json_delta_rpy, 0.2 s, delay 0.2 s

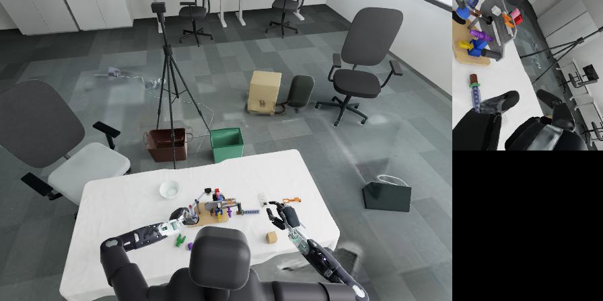R 363 -249 239, 74 60 -30, 54 -28 79, 24, tips 17 18 127, 21 72 146, 6 38 86, -11 34 83, -29 33 81. L 409 127 72, 29 -41 -86, 81 59 -1, 40, tips -35 4 128, -35 74 145, -11 34 84, 6 36 82, 22 39 80. Camera -67 -34 1186, 63 -3 -78, -5 -100 0

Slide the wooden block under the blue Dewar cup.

{"right": {"grip": 0.30}, "left": {"position": {"x": -0.4, "y": -0.7, "z": 2.3}, "rotation": {"roll": 0.1, "pitch": 0.0, "yaw": -0.1}, "grip": 0.00}}
